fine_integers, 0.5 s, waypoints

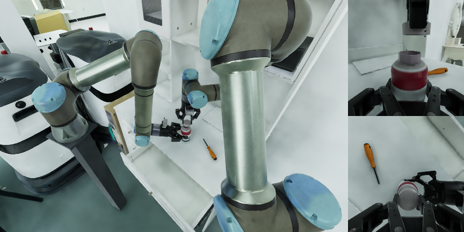R 380 -3 168, -1 0 -100, -46 89 1, 43. L 387 -1 55, 45 -87 -21, -89 -46 0, 63. Camera -261 -226 870, 65 31 -70, 43 -90 0
37950,-278,16846,7408,-30469,-73,4337,38657,-100,5525,17342,-10616,14072,6339

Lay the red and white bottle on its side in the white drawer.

38152,85,16286,7398,-30564,58,283,38642,-135,5486,17328,-10623,14066,2367
